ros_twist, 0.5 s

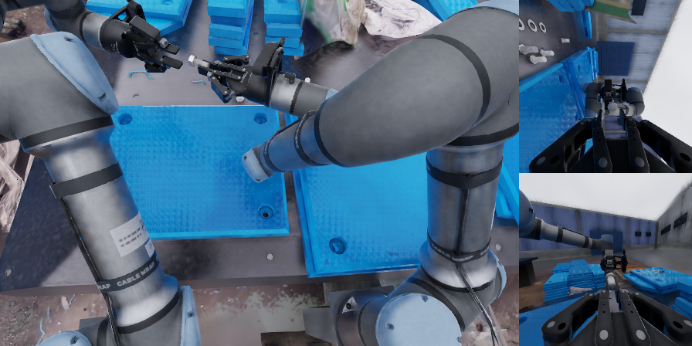R 563 51 238, 47 88 -4, 88 -47 -4, 15. L 599 118 238, -47 -88 2, 5 0 100, 38. Camera 61 6 753, 41 -9 -91, -10 -99 5

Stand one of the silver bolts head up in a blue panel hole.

right_twist: {linear: {x: 0.000, y: 0.000, z: 0.000}, angular: {x: 0.00, y: 0.00, z: 0.00}}
right_gripper: {position: 0.000}
left_twist: {linear: {x: -0.030, y: -0.064, z: 0.013}, angular: {x: 0.00, y: 0.00, z: 0.00}}
left_gripper: {position: 0.038}
